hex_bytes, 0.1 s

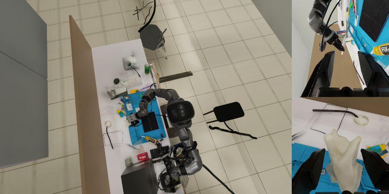R -131 1009 116, -69 62 -37, -48 -1 88, 58. L 85 974 -37, -47 20 86, 6 98 -20, 39. Camera 1121, 0 95 31, 100 0 0

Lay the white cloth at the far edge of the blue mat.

7C382891B8157237FB5E9800800800800800800845
